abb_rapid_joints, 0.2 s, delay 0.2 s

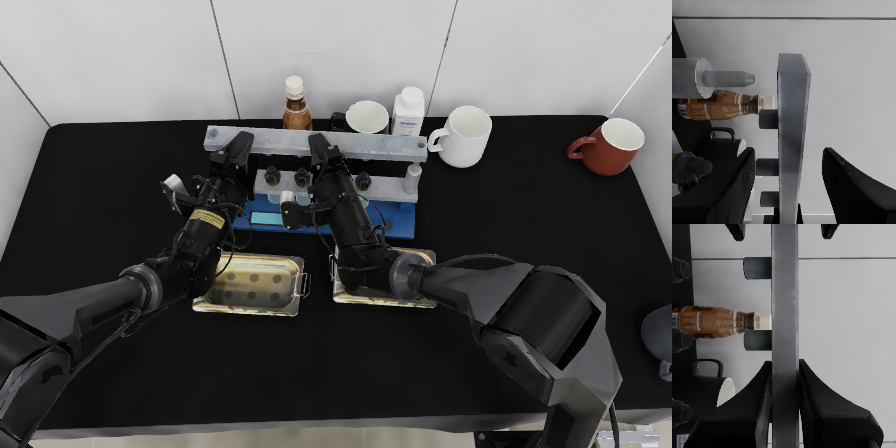R joints 41 113 -62 36 -53 -115, 457 -24 188, 97 26 0, 0 0 100, 17. L joints -30 104 -50 -10 -52 -83, 457 86 187, 93 -37 0, 0 0 100, 50. Camera -1 -10 755, 49 -5 -87, -7 -100 2
T_ROB_R: MoveAbsJ [41.3,112.6,-62.1,35.5,-52.5,-114.6], vmax, fine, tool0;
T_ROB_R: g_MoveTo 17.1;
T_ROB_L: MoveAbsJ [-29.8,104.2,-50.1,-9.5,-52.0,-82.8], vmax, fine, tool0;
T_ROB_L: g_MoveTo 50.4;

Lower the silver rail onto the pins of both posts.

T_ROB_R: g_MoveTo 0.0;
T_ROB_L: MoveAbsJ [-29.6,105.7,-53.1,-10.1,-50.5,-82.3], vmax, fine, tool0;
T_ROB_L: g_MoveTo 39.4;
